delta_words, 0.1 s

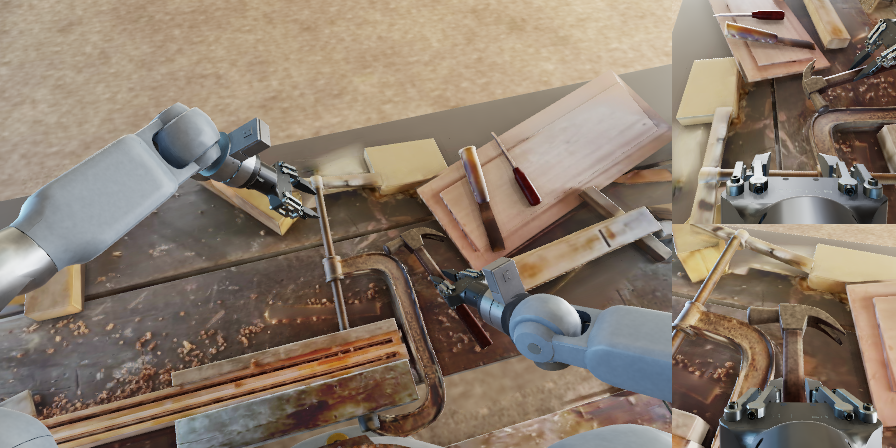R 213 866 338, -33 75 57, 87 1 49, 24. L -43 747 441, 60 79 9, 14 0 -99, 53. Camera 965, 0 88 47, 100 0 0

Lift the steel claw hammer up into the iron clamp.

R left 23 up 23 away 19 tipaway 1 ccw 9 tipleft 1 close 24 L right 3 up 1 near 1 tipright 2 close 1
